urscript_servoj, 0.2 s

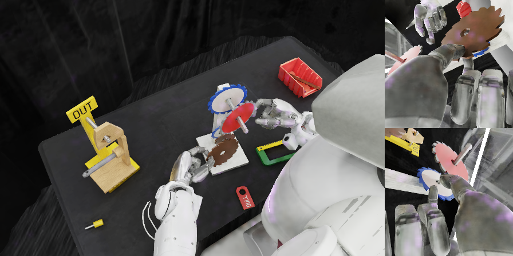R joints -4 -37 59 105 -68 -14 25, 377 -71 220, 19 97 17, -98 18 8, 14, tips -41 -84 195, -40 -102 194, -24 -78 98, -3 -82 92, 18 -87 80. L joints 22 -58 36 99 -65 0 13, 393 85 126, -7 -95 -32, 98 0 -21, 2, tips -39 86 190, -40 95 189, -25 75 101, -5 78 96, 15 81 86. Camera 65 416 960, 44 -35 -83, -61 -80 1
servoj([-0.0659, -0.6545, 1.0220, 1.8370, -1.1782, -0.2399, 0.4389]) # right
rq_move(218) # right
set_thumb([-0.041, -0.084, 0.195]) # right
set_index([-0.040, -0.102, 0.194]) # right
set_middle([-0.024, -0.078, 0.098]) # right
set_ring([-0.003, -0.082, 0.092]) # right
set_little([0.018, -0.087, 0.080]) # right
servoj([0.3815, -1.0080, 0.6344, 1.7269, -1.1328, -0.0042, 0.2218]) # left
rq_move(249) # left
set_thumb([-0.039, 0.086, 0.190]) # left
set_index([-0.040, 0.095, 0.189]) # left
set_middle([-0.025, 0.075, 0.101]) # left
set_ring([-0.005, 0.078, 0.096]) # left
set_little([0.015, 0.081, 0.086]) # left

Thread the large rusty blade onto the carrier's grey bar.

rq_move(212) # right
set_index([-0.039, -0.102, 0.194]) # right
servoj([0.2675, -1.0805, 0.6905, 1.6933, -0.8394, 0.0400, 0.2867]) # left
rq_move(255) # left
set_thumb([-0.039, 0.086, 0.191]) # left
